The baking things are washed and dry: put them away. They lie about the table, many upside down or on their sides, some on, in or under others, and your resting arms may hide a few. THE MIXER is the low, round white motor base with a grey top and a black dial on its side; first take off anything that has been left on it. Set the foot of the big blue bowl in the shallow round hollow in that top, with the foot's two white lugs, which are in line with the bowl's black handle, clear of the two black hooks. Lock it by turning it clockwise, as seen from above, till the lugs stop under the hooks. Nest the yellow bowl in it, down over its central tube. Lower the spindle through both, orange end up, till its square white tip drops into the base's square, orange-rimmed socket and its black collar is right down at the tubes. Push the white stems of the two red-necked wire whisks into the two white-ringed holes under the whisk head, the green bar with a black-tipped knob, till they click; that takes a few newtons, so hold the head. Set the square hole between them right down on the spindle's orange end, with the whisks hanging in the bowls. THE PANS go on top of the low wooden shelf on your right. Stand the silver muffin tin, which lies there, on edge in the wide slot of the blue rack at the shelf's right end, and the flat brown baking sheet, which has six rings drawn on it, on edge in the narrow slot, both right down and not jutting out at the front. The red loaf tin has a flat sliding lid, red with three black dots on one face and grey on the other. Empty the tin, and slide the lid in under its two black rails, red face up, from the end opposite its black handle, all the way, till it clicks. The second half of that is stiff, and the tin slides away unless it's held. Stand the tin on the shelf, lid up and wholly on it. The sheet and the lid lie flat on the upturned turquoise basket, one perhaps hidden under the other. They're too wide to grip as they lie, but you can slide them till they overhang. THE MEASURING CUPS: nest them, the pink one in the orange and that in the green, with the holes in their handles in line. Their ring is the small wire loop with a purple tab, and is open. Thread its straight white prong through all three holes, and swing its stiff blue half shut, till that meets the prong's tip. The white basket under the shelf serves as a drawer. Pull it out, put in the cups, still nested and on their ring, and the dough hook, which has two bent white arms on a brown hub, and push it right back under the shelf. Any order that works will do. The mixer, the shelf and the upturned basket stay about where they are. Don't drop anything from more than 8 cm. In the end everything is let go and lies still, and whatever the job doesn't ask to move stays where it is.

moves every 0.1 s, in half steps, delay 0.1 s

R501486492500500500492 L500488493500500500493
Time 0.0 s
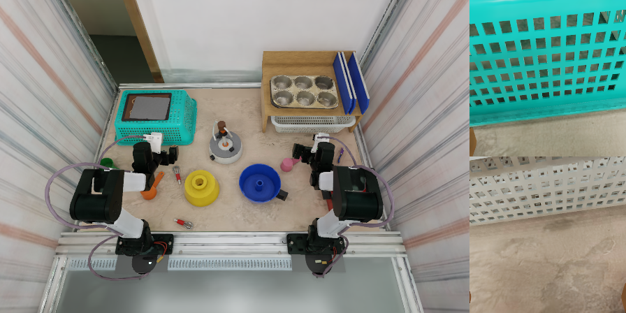C561 R575728389503552586599512489093 L422727389507550586599503490093

R500472483500500500492 L499474486500500500493
R501446467500500500481 L500450470500500500482
R498424457502500499485 L500428460503500500486
R501406444499500498492 L498410450500500500490
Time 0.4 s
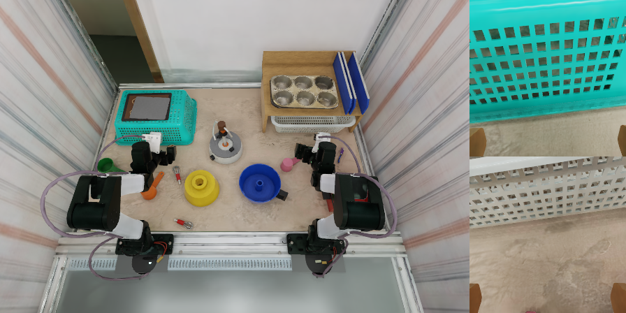C561 R575722387503550586599512490076 L422722388507549587600503490077

R503402433492498499500 L495408442493498500500
R510394443486496498500 L489404454486496501500
R512378459484492495500 L483388473484496499500
R510376473480488493500 L474382494482492499500
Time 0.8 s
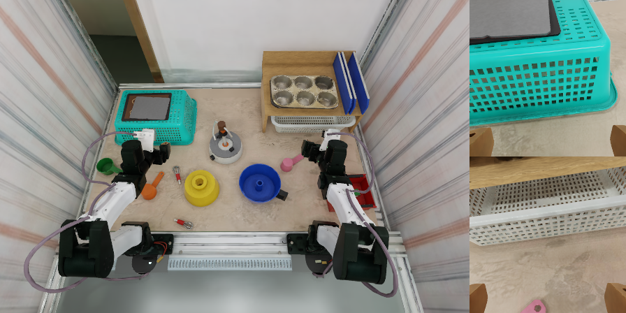C561 R577699379505547588599510489072 L421702381507547588600503491071

R507382475477486492500 L467388502477490499500
R506388474479484491493 L469396505476492498493
R507392475479484491493 L472406508474492499493
R503410478480484493494 L475426506475494496494
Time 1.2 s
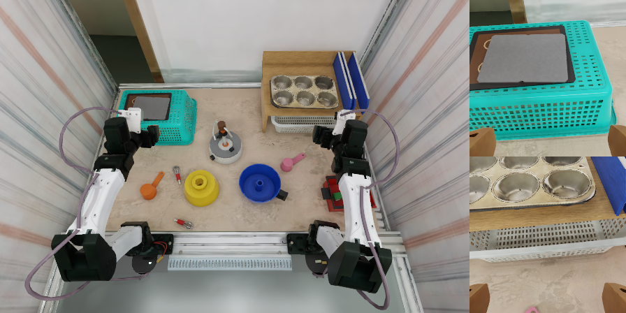C561 R580679379505551586599506491067 L416683385502551586600503497066

R500422480481486494500 L480436503476496498500
R497442480482486496500 L485450496480496497500
R497450482485488496500 L489456495485498496500
R495466484489490498500 L494470495488500497500
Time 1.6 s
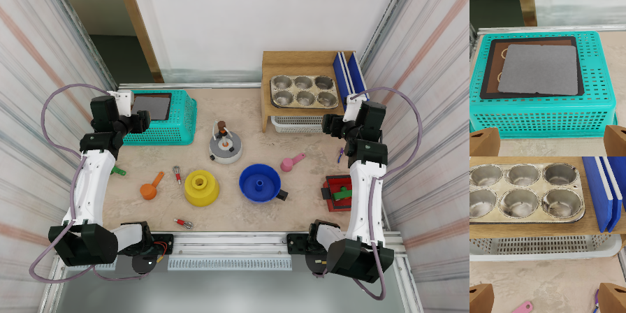C561 R582665378503556583600501495063 L412672387499558581600502500063

R492478486492492499500 L494478495492500499500
R492486489496492501500 L499484496
R494486492500494500500 L501486494
R494484495 L500484497
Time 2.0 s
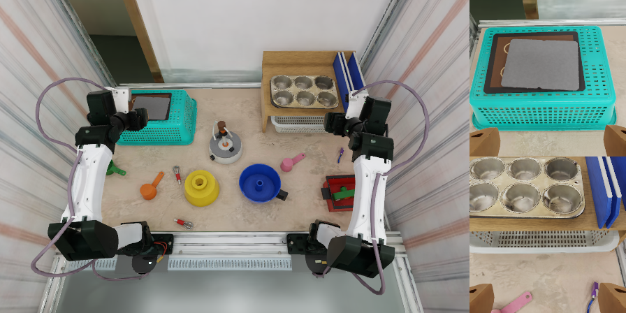C561 R582664377502560580600501497063 L411670387499562578600501501063

R495482496 L500480500
R495482496 L500478503
R495482496503494500500 L500478503
R495480496 L500482503
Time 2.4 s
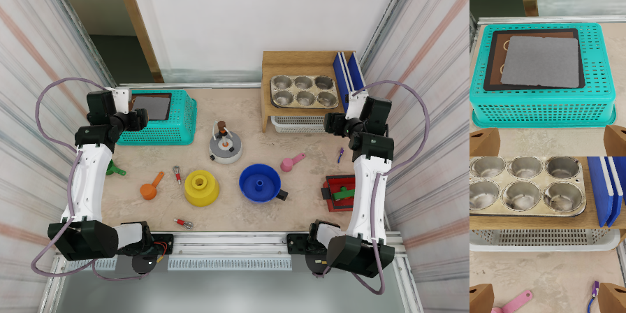C561 R582664376501560580600501498063 L411669386499562578600501501063

R496484498 L501490502
R497492500
hold
hold
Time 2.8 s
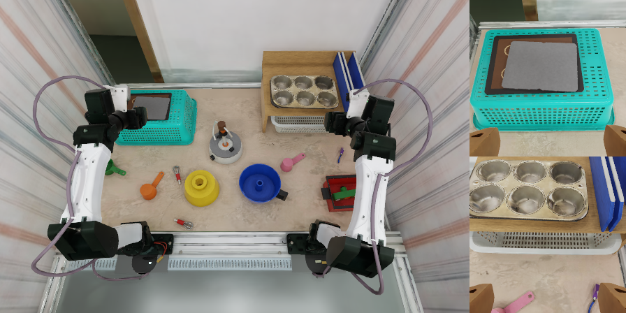C561 R582662376500559581600501500063 L412668387499562579600501501063

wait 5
R498504504502504503500
R494508509505508506500
R489514515509514513495
R487520522514520519495
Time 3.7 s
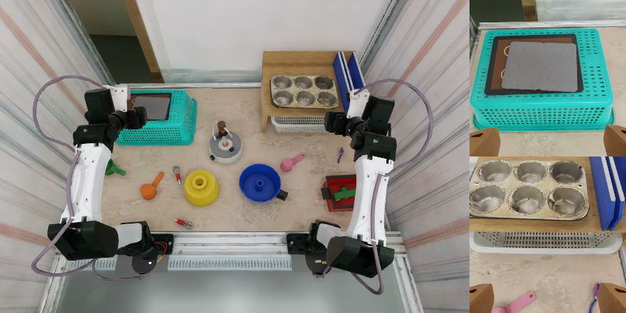C561 R581662376499559581600503499062 L412668387499562579600501500063

R481524529519528526494
R482516533525534531500
R483510537530540535495
R485506541534544537500
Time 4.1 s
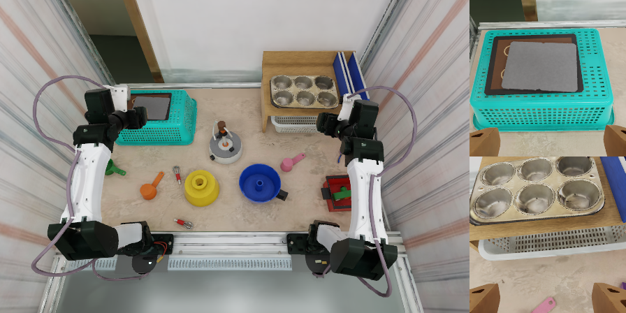C561 R576669379499557582598515491055 L412668387499562579600501500063

R486504542536546538495
R489500543538546539500
R492498540538548539495
R492498540540548540500
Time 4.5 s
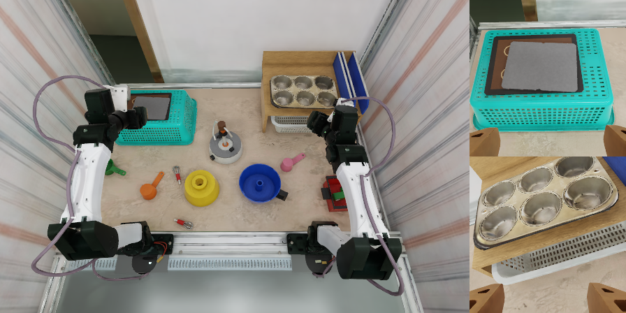C561 R571674385504550587592532477049 L412668387499562579600501500063

R491502541538548542495
R492510543536548543500
R492518540534548542500
R493516538534548542500
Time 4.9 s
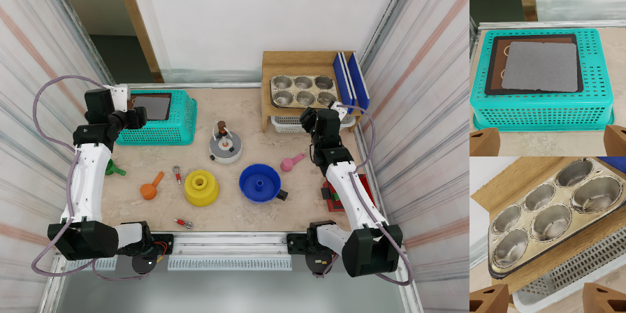C561 R566677390512540591580551467044 L412668387499562579600501500063

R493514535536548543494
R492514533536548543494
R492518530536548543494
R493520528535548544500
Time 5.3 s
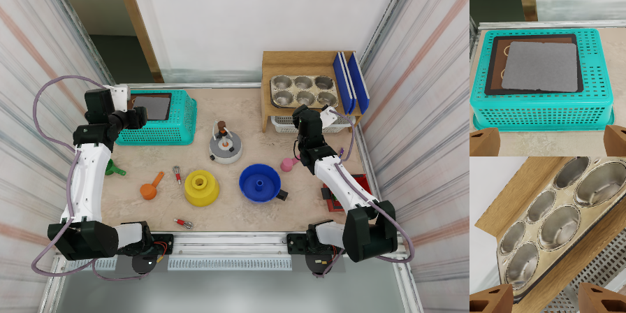C561 R562681397521533592563567461038 L412668387499562579600501500063

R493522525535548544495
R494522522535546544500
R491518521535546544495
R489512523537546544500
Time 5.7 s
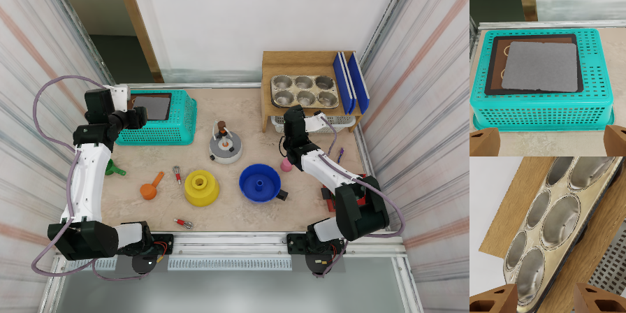C561 R558688402532529590542581459032 L412668387499562579600501500063

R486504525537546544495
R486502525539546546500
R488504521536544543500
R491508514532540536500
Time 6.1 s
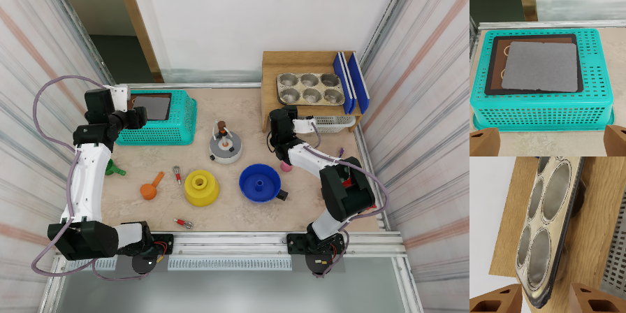C561 R554692408544525586516592465027 L412668387499562579600501500063

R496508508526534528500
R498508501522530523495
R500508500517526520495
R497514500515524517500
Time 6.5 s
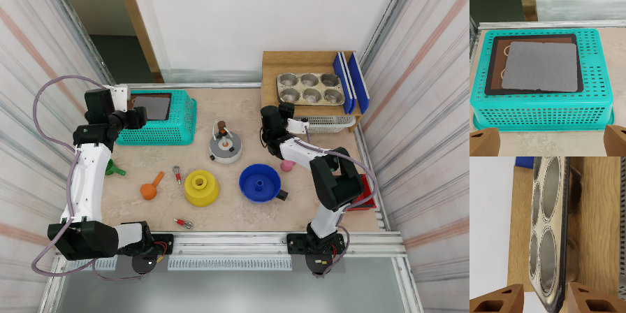C561 R552692411550523584501596473024 L412668387499562579600501500063

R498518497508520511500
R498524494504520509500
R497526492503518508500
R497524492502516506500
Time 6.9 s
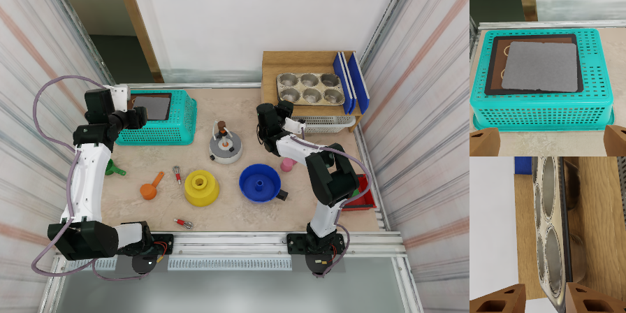C561 R551692413554522581489598481022 L412668387499562579600501500063

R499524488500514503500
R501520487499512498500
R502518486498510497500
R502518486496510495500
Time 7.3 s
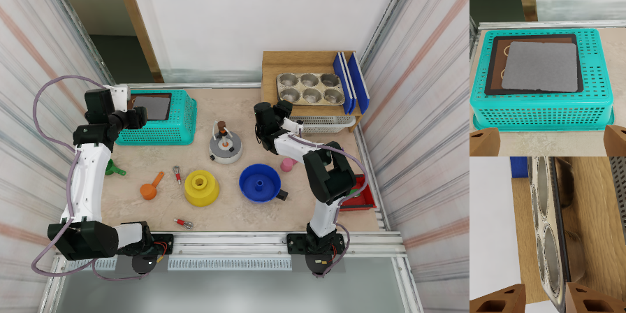C561 R550693413555522580486597482022 L412668387499562579600501500063

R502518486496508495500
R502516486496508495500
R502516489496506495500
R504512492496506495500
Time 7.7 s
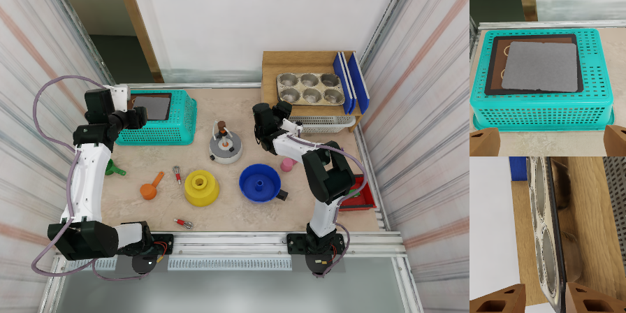C561 R550694412557522579486597483022 L412668387499562579600501500063

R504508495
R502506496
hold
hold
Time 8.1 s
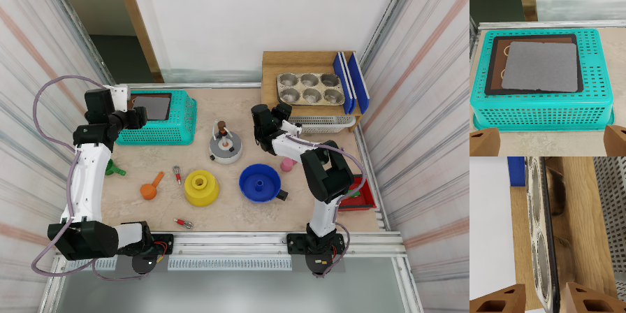C561 R551695411559522578487598482022 L412668387499562579600501500063

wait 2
R523500511495496504500
R544500520493494508500
R558502535491492509500
R564500540491492509500
R539494533495490506500
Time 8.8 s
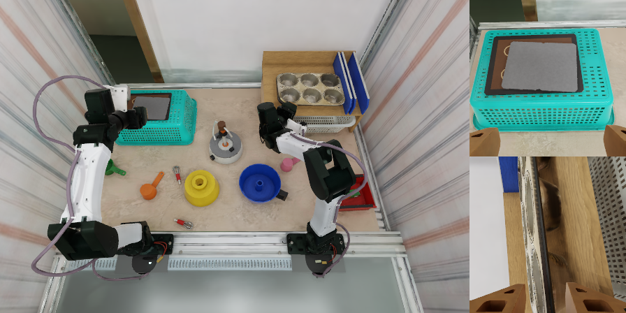C561 R557697414559526576485597479022 L412668387499562579600501500063

R520492537496488505500
R511494539500488503500
R512498541500490503500
R517504537498492501500
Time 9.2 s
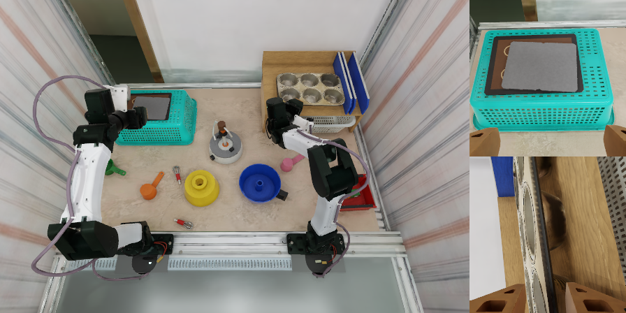C561 R562698418557529576484596476022 L412668387499562579600501500063

R511496532501494502500
R508498528503494500500
R507498527503494500500
R510500527503494500500
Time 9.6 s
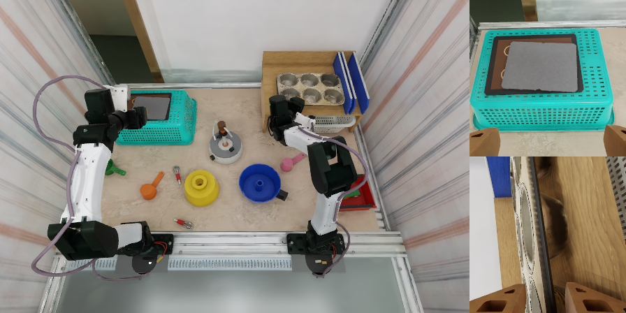C561 R564698421557529576483596476022 L412668387499562579600501500063

R513502528501494502500
R514504529501494502500
R511504525501494502500
R507504520500494500500
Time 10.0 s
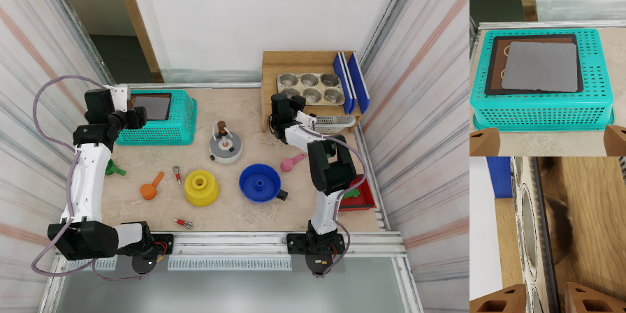C561 R565698423557529577483596476022 L412668387499562579600501500063

R503504515500492500500
R503504515500494500479
R503504515500494500479
R504502512501494502491
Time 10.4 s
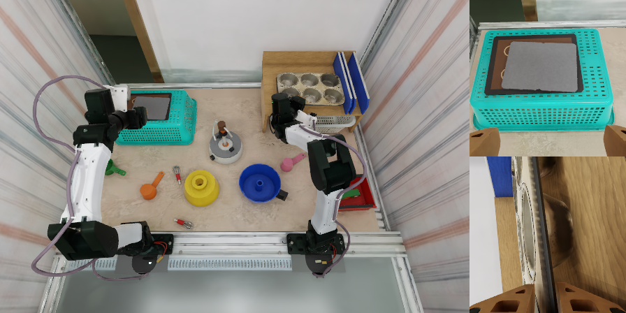C561 R565697424557527577484596478009 L412668387499562579600501500063

R506524505492494503494
R507536500490494503500
R507536500488494504500
R506536501490494503500
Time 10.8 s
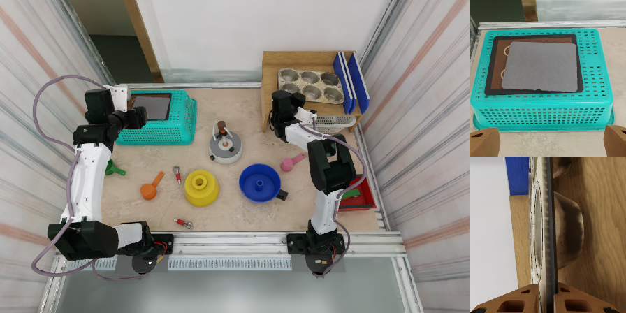C561 R565694425557524578485597481005 L412668387499562579600501500063

R506536501490494503496
R506534501490494503496
R506534501490494503496
R506536501490494503496
R506536501490494503496
R506534501491496504496
R506534501491496504496
R506534501491496504496
R504524499491496504496
R503512498491496504496
R500490493491496504496
R496468491491496504496
R492436486491496504496
R489408481494496505496
R487370479499496506496
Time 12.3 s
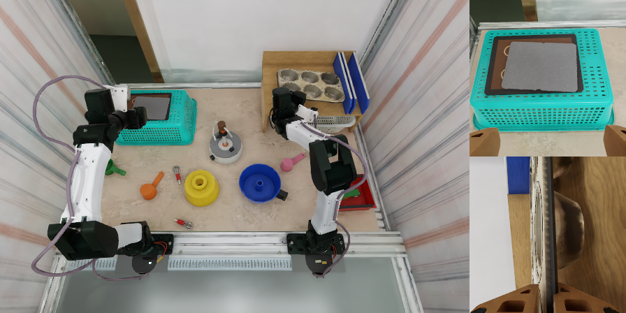C561 R565690425557528577485596476005 L412668387499562579600501500063

R487342479
R492330476501498502500
R498360477506500501500
R504328475517502500500
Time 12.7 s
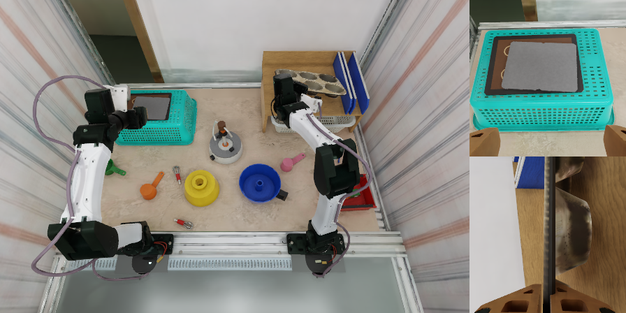C561 R564680425554536576486593466002 L412668387499562579600501500063

R505350476523502501500
R505358479527504503500
R517346463524494495500
R516352464525494494500
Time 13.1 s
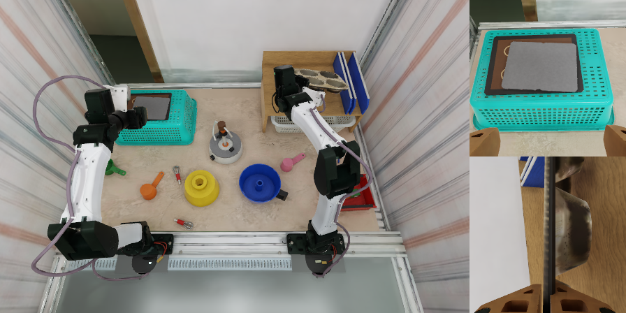C561 R563675424552541575488590459002 L412668387499562579600501500063

R516352468529496496500
R514360475533502498500
R521348465526494491500
R521354467526494491500
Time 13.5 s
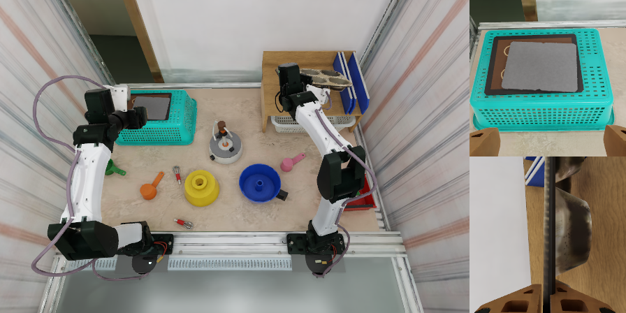C561 R565671422550541576491590457002 L412668387499562579600501500063

R519352469531496495500
R512354476538502497500
R520358463530492490500
R533358446524480482500
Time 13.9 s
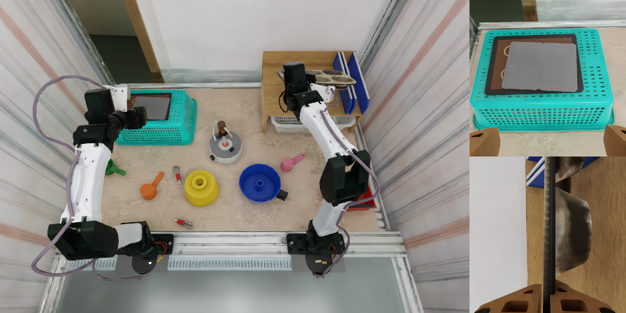C561 R566668420548543576496588453002 L412668387499562579600501500063

R534360448525484484500
R540368439522480479500
R535382442518474474500
R536404437510466470500
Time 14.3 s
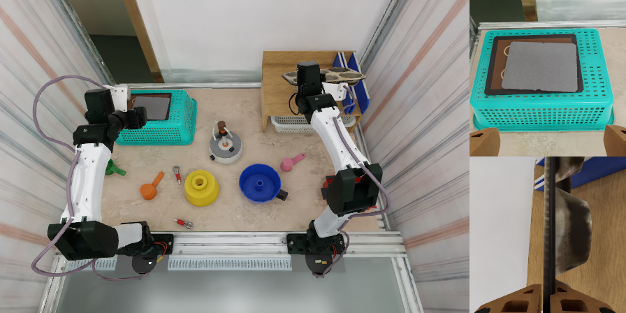C561 R572663414543543579507586449002 L412668387499562579600501500063

R540402433511464467500
R538396433511460467500
R533396434511458465500
R527398436510456463500
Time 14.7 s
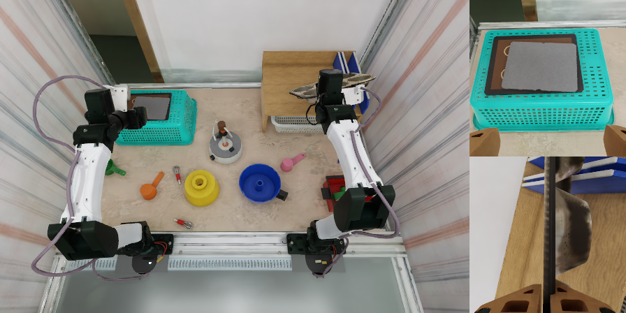C561 R582662403533549580527577442002 L412668387499562579600501500063

R526406437509454461500
R524410438508452460500
R524412438509452459500
R520414439509450459500
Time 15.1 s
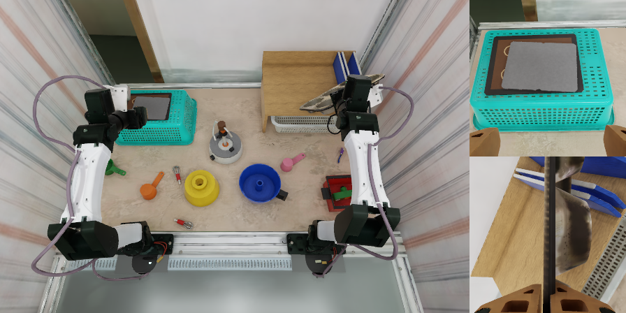C561 R590661393523555580546566441002 L412668387499562579600501500063

R518416437508450457500
R518418437507450455500
R516418437506448454500
R516418437505448452500
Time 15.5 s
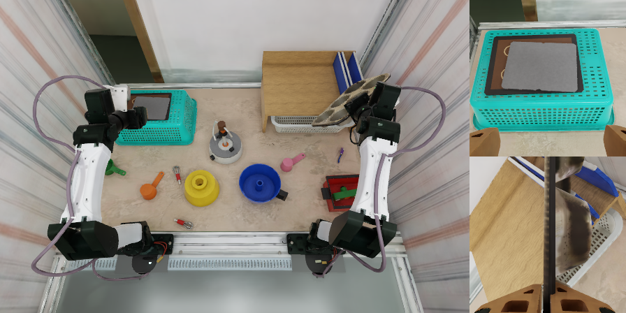C561 R596660385515559580563557447002 L412668387499562579600501500063

R518422433503448450500
R519424434502450449500
R515428442502446449500
R516432451501442447500
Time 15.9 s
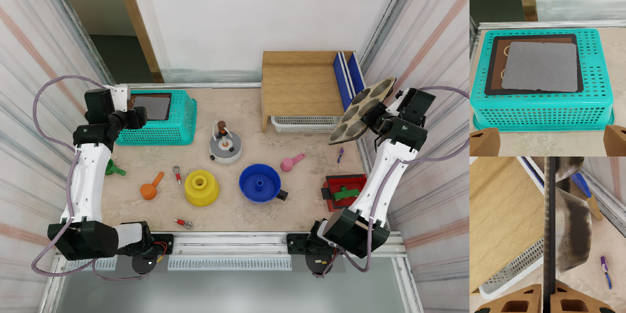C561 R604659373508565575578543454002 L412668387499562579600501500063

R517436453501440447500
R517440453501440447500
R515442452501440447500
R510452453499440448500
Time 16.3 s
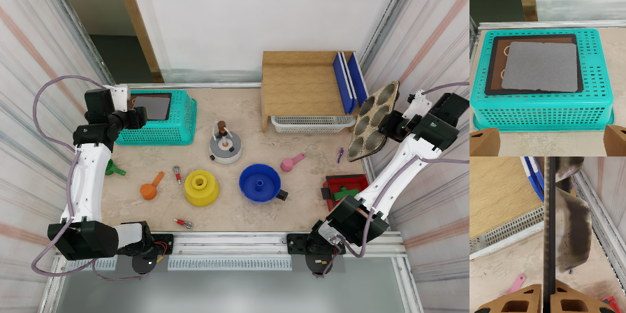C561 R612657364503572569591527468002 L412668387499562579600501500063

R510462456499442451500
R498482470502452459500
R489494485508462467500
R484498499513470473500
